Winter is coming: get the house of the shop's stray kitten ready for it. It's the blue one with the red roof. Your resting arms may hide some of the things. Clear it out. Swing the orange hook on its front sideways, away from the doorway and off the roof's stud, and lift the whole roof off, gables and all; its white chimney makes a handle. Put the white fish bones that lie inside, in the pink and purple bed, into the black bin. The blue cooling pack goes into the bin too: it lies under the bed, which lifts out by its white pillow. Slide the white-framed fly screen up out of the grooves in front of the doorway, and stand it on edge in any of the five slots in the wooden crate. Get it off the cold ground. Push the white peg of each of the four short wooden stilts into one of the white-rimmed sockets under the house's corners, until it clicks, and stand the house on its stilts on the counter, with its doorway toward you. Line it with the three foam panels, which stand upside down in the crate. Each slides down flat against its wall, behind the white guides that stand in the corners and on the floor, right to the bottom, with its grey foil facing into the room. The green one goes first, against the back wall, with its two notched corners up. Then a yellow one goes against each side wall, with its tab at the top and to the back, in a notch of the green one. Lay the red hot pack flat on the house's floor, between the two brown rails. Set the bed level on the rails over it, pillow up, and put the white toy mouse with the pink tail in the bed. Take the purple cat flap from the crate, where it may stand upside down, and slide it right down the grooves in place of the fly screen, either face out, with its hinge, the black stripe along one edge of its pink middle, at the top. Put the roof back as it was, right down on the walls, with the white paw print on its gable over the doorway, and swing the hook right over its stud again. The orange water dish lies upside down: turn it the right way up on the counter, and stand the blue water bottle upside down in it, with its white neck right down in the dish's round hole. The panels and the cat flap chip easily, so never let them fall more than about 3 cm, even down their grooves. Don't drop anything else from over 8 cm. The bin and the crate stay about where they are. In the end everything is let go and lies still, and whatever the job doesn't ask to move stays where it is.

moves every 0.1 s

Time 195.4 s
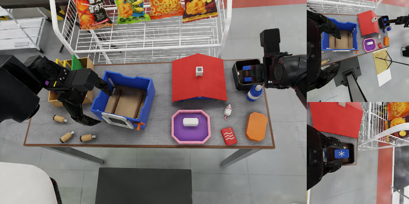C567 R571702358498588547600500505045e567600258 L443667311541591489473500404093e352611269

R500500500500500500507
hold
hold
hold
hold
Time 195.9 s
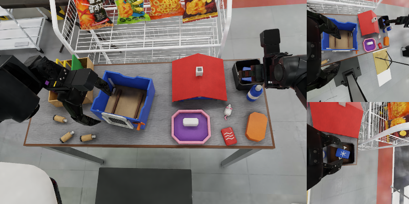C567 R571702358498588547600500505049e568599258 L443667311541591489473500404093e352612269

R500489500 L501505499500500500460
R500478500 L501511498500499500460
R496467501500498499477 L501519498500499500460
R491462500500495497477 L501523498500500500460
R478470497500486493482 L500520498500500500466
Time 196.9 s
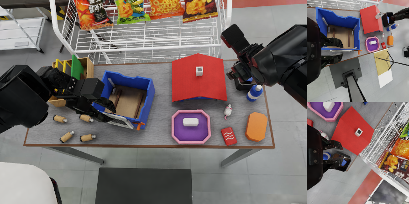C567 R551684352500590543580474554027e572590255 L444678310541591489474500403024e353616266

R456494487498473487500 L501502500500500500475
R456494488498473487500e495500508 L501501500500500500475
R457494487498474487500e494500509 L500501500500500499484
R456494486498474487500
R457494486498473487500
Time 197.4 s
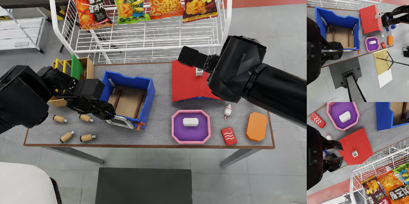C567 R531681346503591541538461584027e568588261 L444678310541591489474500404005e353616266

R458494486498473487500
R459494485498473486500
R460494486498473486500
R461494486497474486500
R461494486497474486500
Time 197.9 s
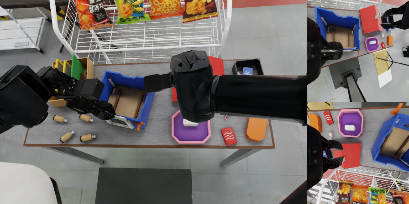C567 R510677340507591540484461591027e560580271 L444678310541590489474500404005e353616266

R461494487498473486500
R463494487498473486500e473478522
R463494487498473486500e470478521
R463495486498474486500
R463495487498474486500
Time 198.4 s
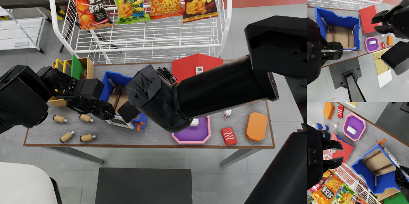C567 R490674333510590542435475572027e544568282 L444678310541590489474500404005e353616266

R464495488499474486500
R466497489499474486500
R466501488498473485500
R475507493499478488500
R482512496499483490500
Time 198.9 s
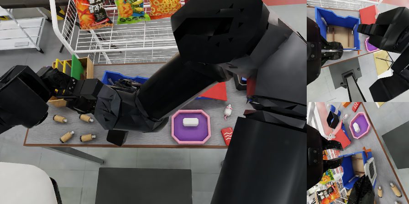C567 R473675328512589545407495535027e524559288 L444678310541590489474500404005e353616266

R491512497499489493500
R494508498500493496500e498509503
R499504499499497498500e506509501
R500504497
hold
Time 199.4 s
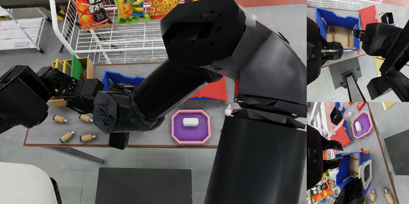C567 R471678328513588545404500527027e521561290 L444678310541590489474500404005e353616266

hold
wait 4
R501506500
R501513500
R501520499
R501525499e502527504
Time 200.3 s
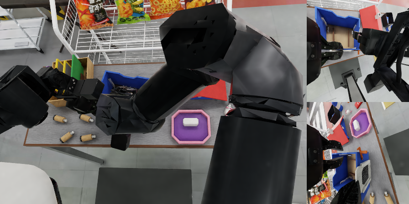C567 R471683328513588545404500527027e520565290 L444678310541590489474500404005e353616266

R501526499e504530503
R502527497
R500521499
R500518499
R500511500e504517500
